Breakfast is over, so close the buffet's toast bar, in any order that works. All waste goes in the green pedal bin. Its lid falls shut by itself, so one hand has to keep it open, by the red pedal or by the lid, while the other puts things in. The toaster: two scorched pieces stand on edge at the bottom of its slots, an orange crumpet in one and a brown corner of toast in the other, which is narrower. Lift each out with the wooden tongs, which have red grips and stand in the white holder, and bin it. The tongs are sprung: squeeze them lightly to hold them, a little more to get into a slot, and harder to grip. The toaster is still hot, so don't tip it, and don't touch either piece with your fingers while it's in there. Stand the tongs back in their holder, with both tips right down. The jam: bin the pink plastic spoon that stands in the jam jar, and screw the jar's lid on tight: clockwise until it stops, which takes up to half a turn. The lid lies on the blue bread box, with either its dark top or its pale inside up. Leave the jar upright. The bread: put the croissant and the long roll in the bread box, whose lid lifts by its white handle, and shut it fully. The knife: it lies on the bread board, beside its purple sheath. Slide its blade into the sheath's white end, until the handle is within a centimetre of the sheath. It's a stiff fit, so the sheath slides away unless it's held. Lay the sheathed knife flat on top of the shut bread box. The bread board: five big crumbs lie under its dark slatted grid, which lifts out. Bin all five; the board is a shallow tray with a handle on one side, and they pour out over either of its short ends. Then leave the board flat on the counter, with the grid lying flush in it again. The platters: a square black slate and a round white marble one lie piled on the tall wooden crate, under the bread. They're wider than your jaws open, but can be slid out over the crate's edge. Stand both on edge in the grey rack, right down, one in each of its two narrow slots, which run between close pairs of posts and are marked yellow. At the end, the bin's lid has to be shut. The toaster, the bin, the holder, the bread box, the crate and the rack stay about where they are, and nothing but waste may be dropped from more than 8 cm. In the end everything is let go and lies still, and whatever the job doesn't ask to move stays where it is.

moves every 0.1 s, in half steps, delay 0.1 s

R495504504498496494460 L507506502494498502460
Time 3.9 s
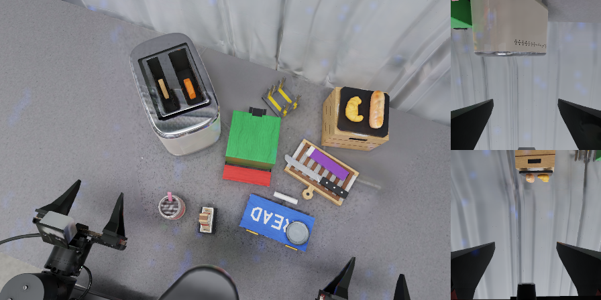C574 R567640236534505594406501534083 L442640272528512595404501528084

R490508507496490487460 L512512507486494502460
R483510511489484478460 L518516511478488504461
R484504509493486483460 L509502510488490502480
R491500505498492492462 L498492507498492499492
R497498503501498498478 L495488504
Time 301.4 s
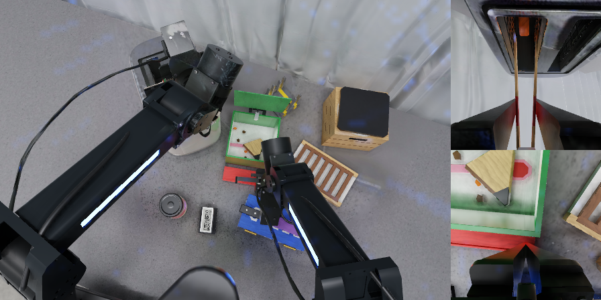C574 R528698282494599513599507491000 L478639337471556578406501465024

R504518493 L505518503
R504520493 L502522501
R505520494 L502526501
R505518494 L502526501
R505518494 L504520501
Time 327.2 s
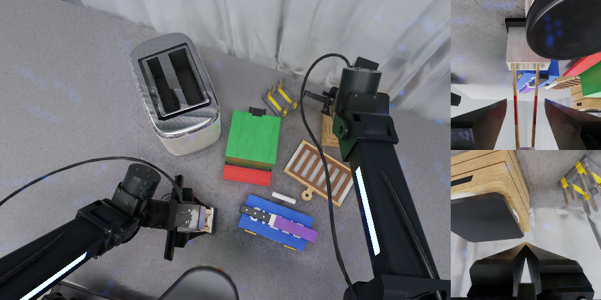C574 R568662324526578557408501540000 L491672256579561491510501599049

hold
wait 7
R500514500 L482488501
R498528501 L464474505501498502500
R500540500 L446464508499492504500
R500544500 L440462508497488505500
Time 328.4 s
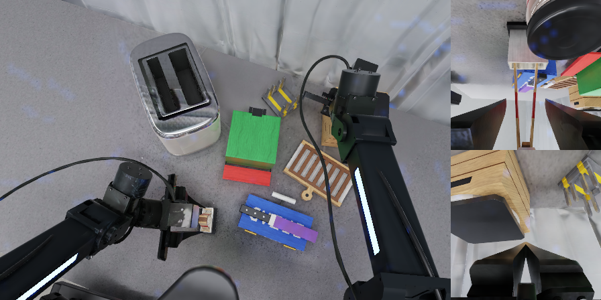C574 R569664324526577558408501540000 L487669257579562493508501600050

R500544500 L438468510495476506500
R500540500 L443474513493468506500
R499526502 L444482517492462507500
R500516500 L443488519492458509500
R500510500 L444490521493458511534
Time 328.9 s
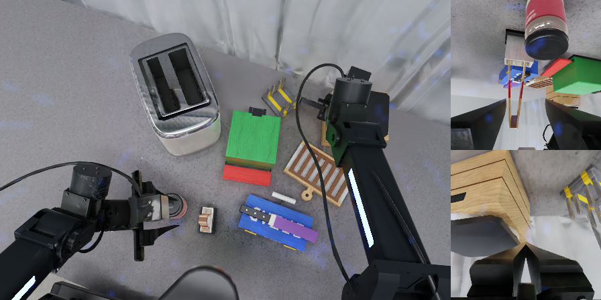C574 R569670324526577558408501540000 L474662261577564508486503599050

R498510501 L444492523493458511533
R498508501 L444496523490456509520
R498508499 L444496523490456509500
R499510498 L447496524492456509500
R500510500 L447498524493456511500
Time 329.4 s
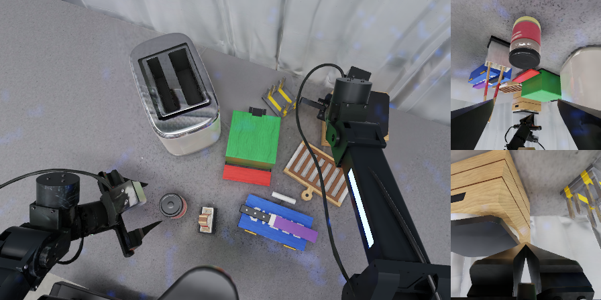C574 R569670324526577558408501540000 L462660266566569529455506589083

R498508501 L445498525492456509500
R498508499 L445498525492456509500
R498508499 L445494527494456508500
R499508498 L445492527495456510500
R498510499 L444490529495456510500
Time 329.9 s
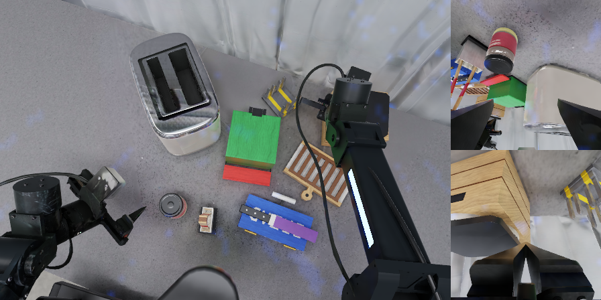C574 R569670324527577558408501540000 L450659271550575544428507569083

R498510499 L443490527495456510500
R498508499 L442490528495456510500
R499510498 L442488528497454509500
R498508499 L442486528497454509500
R498508499 L441484526496454507500
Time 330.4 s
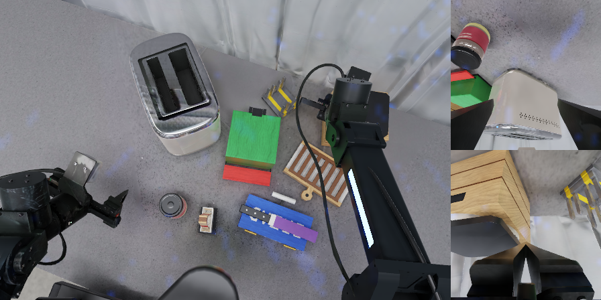C574 R569670324527577558408501540000 L439658277529580553410505542083

R500508500 L440484524496456507500
R500508500 L442486523497458509500
R498508499 L453488518497466509500
R498510499 L463488515498474507500
R499510498 L471488492499484504500
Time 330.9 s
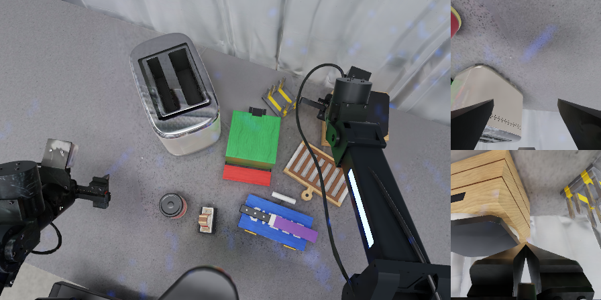C574 R569670324527577558408501540000 L428656281509583555401501515083

R498510499 L472490471501490504500
R498510499 L482494445
R498510499 L490500432
R499510498 L496500443
R499510498 L498502451
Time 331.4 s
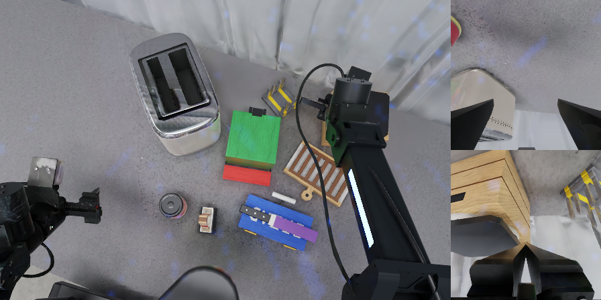C574 R569670324527577558408501540000 L425655272505583556400500509083

R498508499 L497502455
R498508499 L498500459
R499508498 L499500467
R498508499 L496500474
R498508499 L495498485
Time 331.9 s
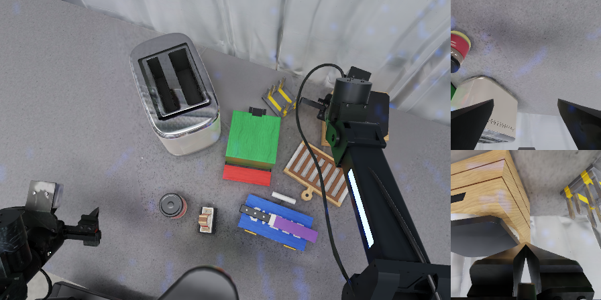C574 R569670324527577558408501540000 L426655262506583556400500510083

R498508499 L496498487
R498508499 L496498487
R499508498 L495498485
R500506500 L495498485
L495498483
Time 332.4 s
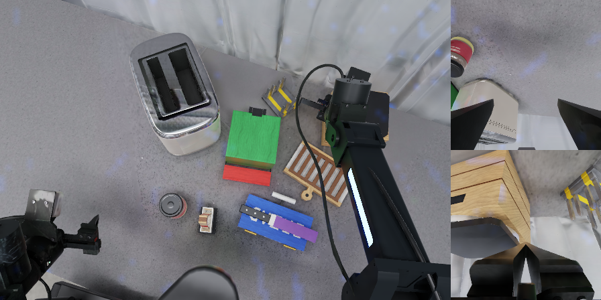C574 R569671324526577558408501540000 L426655259506583555400500510083

L495498489
L494498495
L496498499
L496496499
L494496500
L494496502
L494496502
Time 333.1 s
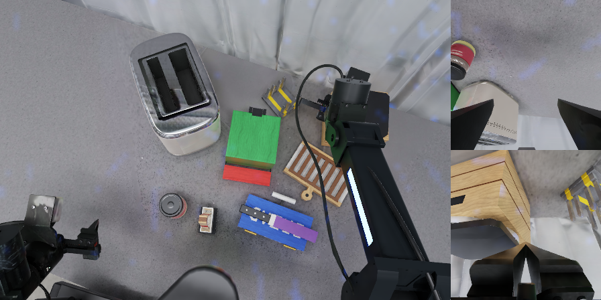C574 R569671324526577557408501540000 L426656257506583555400500510083

L494496502
L494496502
L496496501
L496496501
L496496501
L494496502
L494496502
L494496502
L494496502
L494496502
L494496502
R508500500 L494496502
R516500497 L496496501
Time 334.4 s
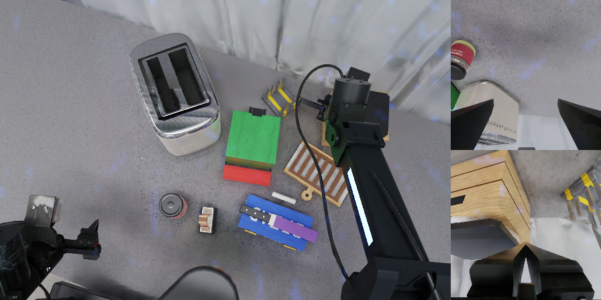C574 R569671324526577557408501540000 L426655257505583555400500510083

R525500494 L496498501
R525500494
R528500496
R534498494
R525498494
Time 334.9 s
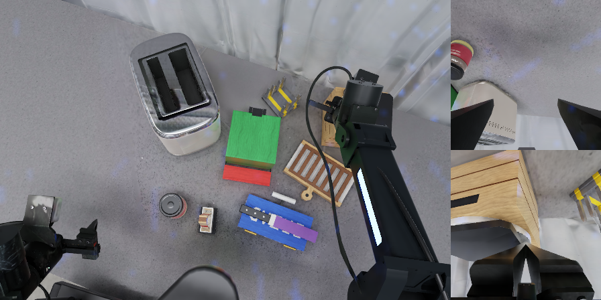C574 R574672323526578557408501540000 L425655257504583555400499509083

R522496496
R519498494
R523498493
R519498494
R517498495
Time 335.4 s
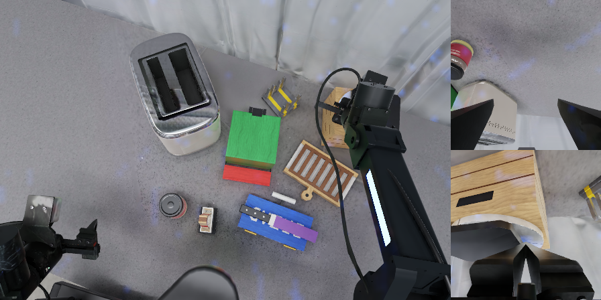C574 R578672323525578558408500540000 L425655257504583555400499509083

R517498495
R517498495
R519500494
R513500494
R507498496
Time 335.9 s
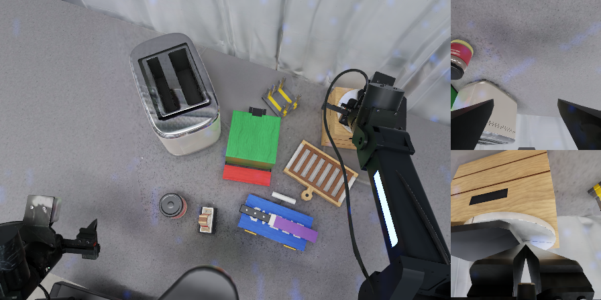C574 R582672322526578558408501540000 L425655257504583556400499509083

R503498497
R503500497
R503498497
R503500497
R503500497
R503498497
hold
R503500497
R503500497
R503500497
R503500497
R498480499
R491462498
R490448495504502507500
R489442491510502514500
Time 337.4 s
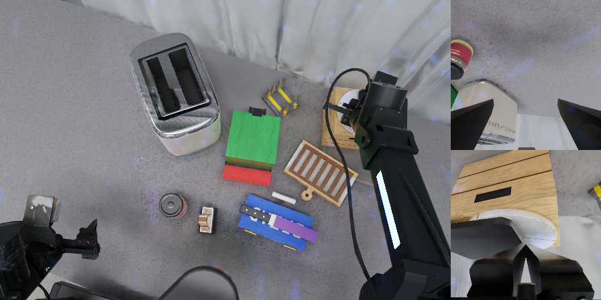C574 R582670321526578557408501540000 L425655257504583556400499509083

R492454481516504525500
R498466471518504532500
R504472470519506536500
R504470472522506537500
R507476473524504539500
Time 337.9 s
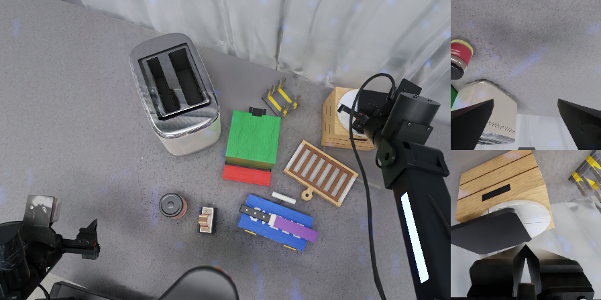C574 R582662314512576564412478543000 L425655257504583556400499509083

R510482472524504539500
R514486471523504537530
R516486470525504536530
R518488470525504536521
R521490471525504536500
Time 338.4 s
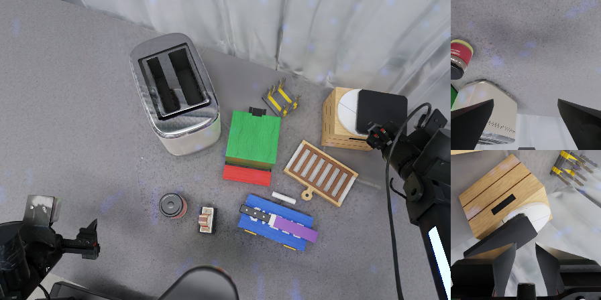C574 R586662305495566575426447541028 L425655257504583556400499509083

R523492472525504536500
R523494472525502536500
R526496474525502536500
R526502474525502536500
R527508477525502534500
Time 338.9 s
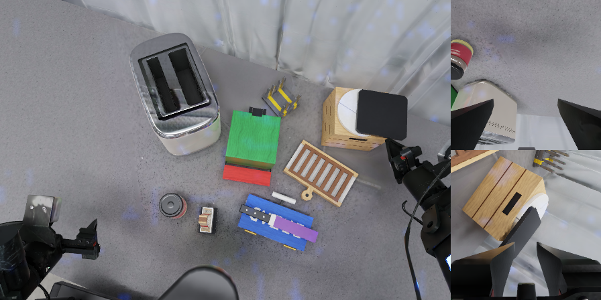C574 R593663297482548586447422533029 L425655257504583556400499509083

R528506481525502534500
R526506488525502534500
R525506493527502534500
R523508501527504534500
R523508506524502532500
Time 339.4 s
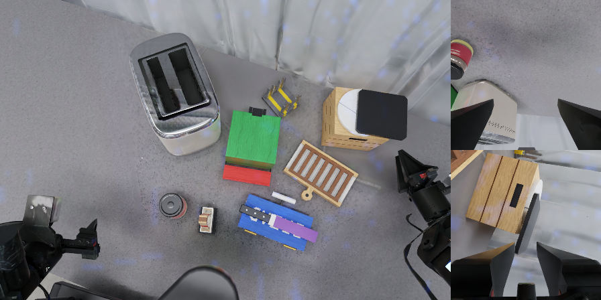C574 R601668293477526594473406519029 L425655257504583556400499509083

R512498507517500522500
R509494510513500517500
R506496515513500515500
R506504513511500516500
R503504510510500514500
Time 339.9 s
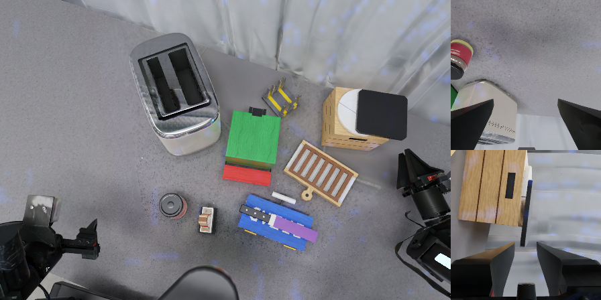C574 R605670295476511597490401508029 L425655257504583556400499509083

R502500508509500510500
R502500508507500510500
R503502510507500510500
R503502510507500508500
R498500507504498505500
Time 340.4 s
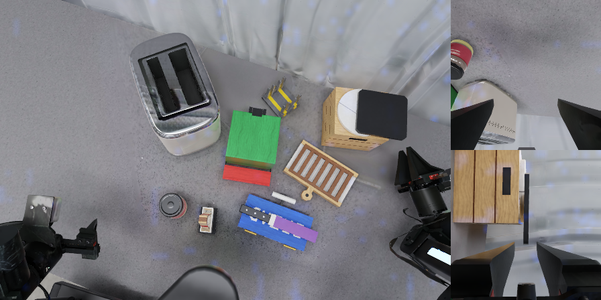C574 R607671297476503597499400503029 L425655257504583556400499509083

R497496503
R494498502
R494498502
R494498502
R494500502
R494500502
R494498502
R494498502
R494500502
R494500502
R494498502
R494498502
R489498514
R483498528
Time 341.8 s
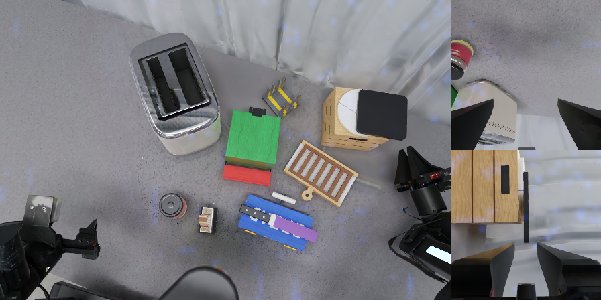C574 R607671297476502597500400502029 L425655257504583556400499509083

R484502524
R489504520
R495504518
R494502516
R492502515
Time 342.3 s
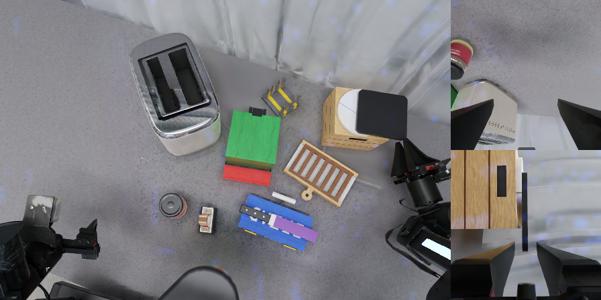C574 R605671302476501597500400501029 L425655257504583556400499509083

R494502514
R492502517
R491502517
R492502517502500499500
R494502514
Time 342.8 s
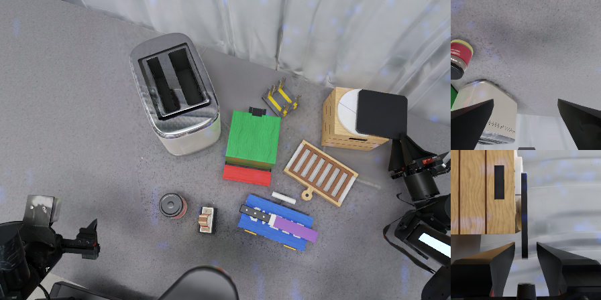C574 R604671306476501597500400501029 L425655257504583556400499509083

R494502508
R495498504
R496500501500500500471
R497500503500500500471
R497500503500500500484
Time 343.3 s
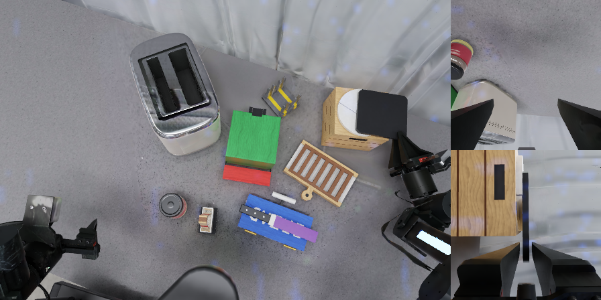C574 R604671307476501597500400501012 L425655257504583556400499509083

R496500501500500500493
R496500501500500500493
R496500501500500500493
R496500501
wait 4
R502484501
R506468500
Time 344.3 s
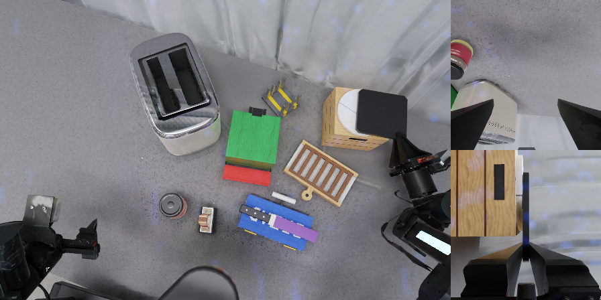C574 R604671307476501597500400501008 L425655257504583556400499509083

R502452501503494489493
R499440504508492479493
R488436510511488467493
R481436512514484462493
R472442517515482458493
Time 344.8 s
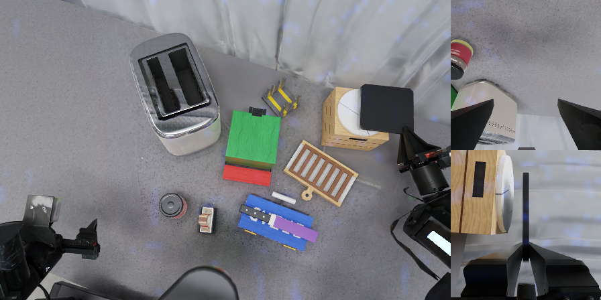C574 R603663308472503596490401500008 L425655257504583556400499509083

R465448517515482458493
R460456520515482458493
R458458521517482458493
R455462524517484458493
R451464525517484458493
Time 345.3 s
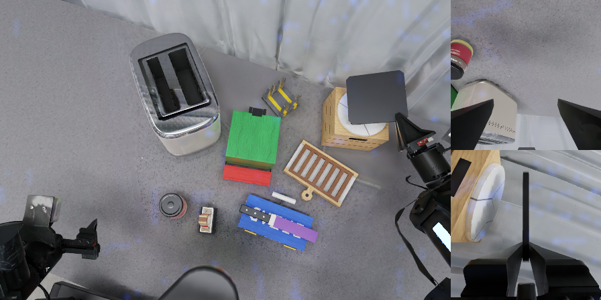C574 R594655313460505592462408489008 L425655257504583556400499509083

R449466526515482458493
R449468526515482458493
R447472526517482458493
R445474527517482458493
R444476529515484458493
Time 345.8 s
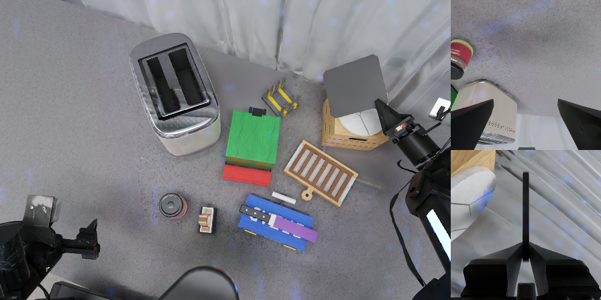C574 R582651319451512586439424476008 L425655257504583556400499509083

R446474531515486458493
R448476530515486458493
R448478528515484458493
R450482527515484458493
R452484527515484458493
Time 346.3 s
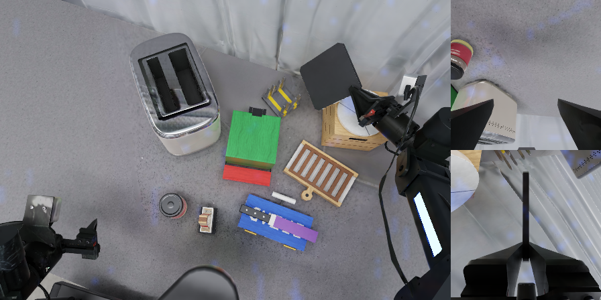C574 R568649326445522581424447463008 L425655257504583556400499509083

R454488526515484458493
R457494525513484459493
R463504522511484461493
R468512518511486466493
R479508515509490474493
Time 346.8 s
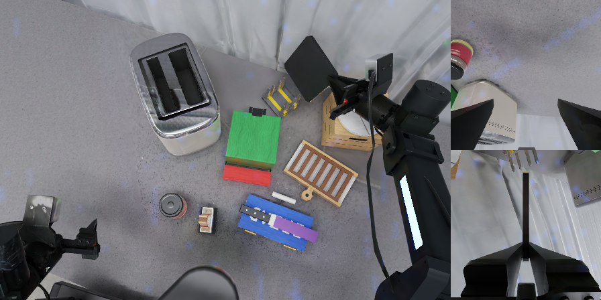C574 R557649332444534576417476450008 L425655257504583556400499509083

R487506512508492479493
R491504511509492481493
R490504509508492483493
R488504510507492488493
R490500509507492489493
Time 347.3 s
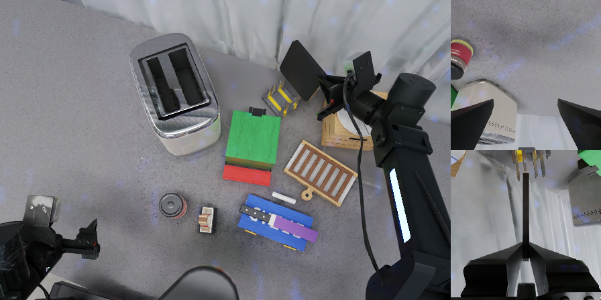C574 R554653334446541573417490445008 L425655257504583556400499509083

R492500509507494489493
R494500508507494489493
R494500508507494489493
R495496506507496494493
R497492505506496498493
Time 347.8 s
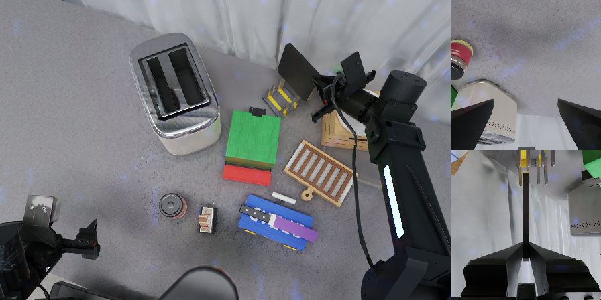C574 R552655334447544572419498442008 L425655257504583556400499509083

R499488504
R501488504
R499488504
R499488504
R499488504
R501488504
R501488504
R499488502
R499488504
R499488504
R499488502
R501488502
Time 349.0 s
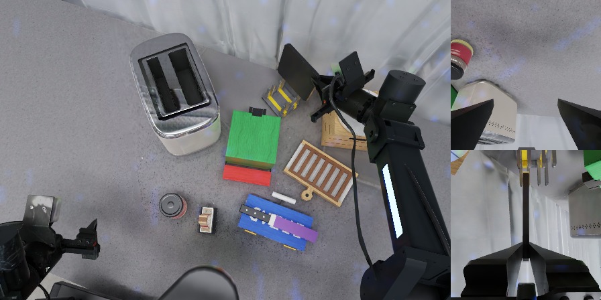C574 R552655335447545572419499441008 L425655257504583556400499509083

R499488504
R499488502
R501488502
R499488504
R499488504
R499492502507498502493
R499496502511496501493
R499494504511496501493
R500484506509496502493
R499492504507496502493
R499502502507496502493
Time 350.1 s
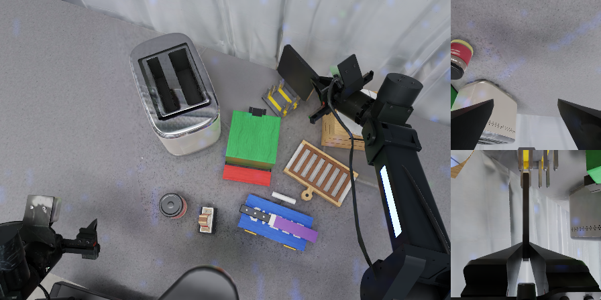C574 R552657335447543573419501441008 L425655257504583556400499509083

R499508502507496502493
R499510502505496503493
R499508502505496503493
R501508502507496502493
R499516504507496502493
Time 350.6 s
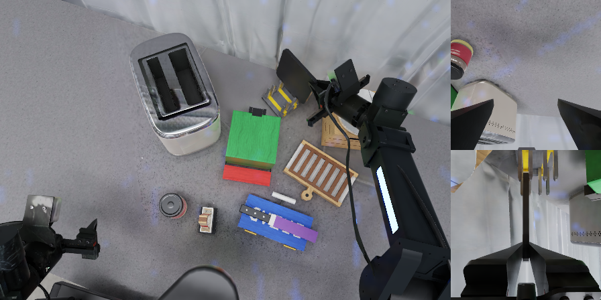C574 R552661335447543573419501441008 L425655257504583556400499509083

R499520504507496502493
R499516502505496503493
R499510502505496503493
R499506502507496502493
R499506502507496502493
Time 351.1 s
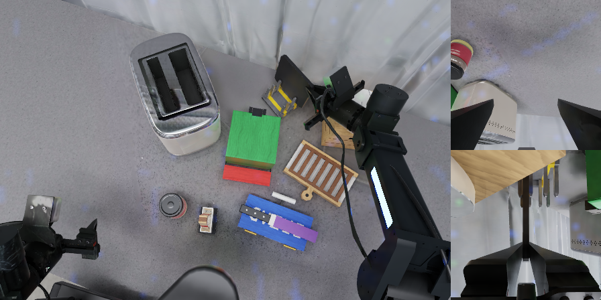C574 R552667335447543573419501441008 L425655257504583556400499509083

R499506502505496503493
R499500504505496503493
R499500504505496503493
R499502504507496502493
R499498504507496502493
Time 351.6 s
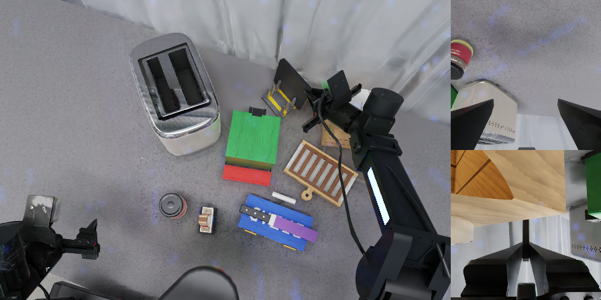C574 R552671335447543573419501441008 L425655257504583556400499509083

R501496502505498503493
R500494500
R501494502
R501494502
R500494500
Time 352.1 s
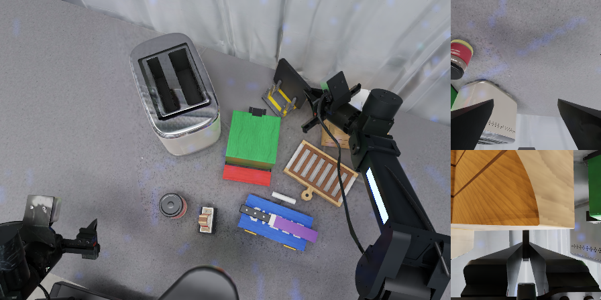C574 R552671335447542574420502441008 L425655257504583556400499509083

R500494500
R501494502
R501494502
R501494502
R500494500
R501494502
R501496502
R500496500
R500498500 L503500518
R500502500498500501493 L505500536499502498500
L504498561
L504494576
L504494563
R500500500501498502514 L504494563
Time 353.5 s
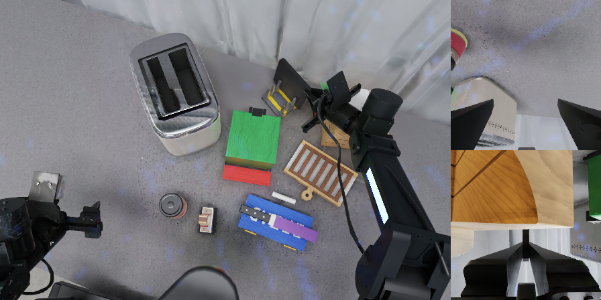C574 R552671335447542573419502441008 L425656268505584554401499510083

R500500500501498502511 L504496570
R500500500500498500508 L504496555
R512494484 L502496541
R524486468 L503498537
R534474459 L500500508
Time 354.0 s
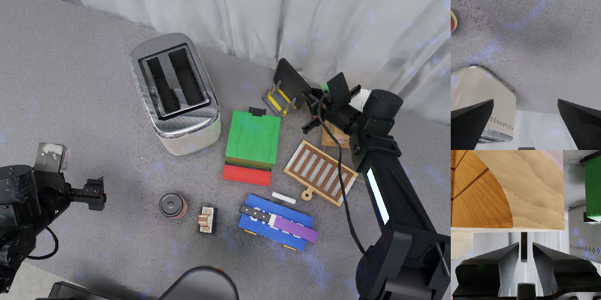C574 R552672333446543573420500440018 L426656280506584554401500511083

R537464458504500501500 L501498475
R526472467498508499482 L499504442
R519480480491514497482 L498510423
R514486490491514497494 L498510438
R514490492485520498500 L498510438
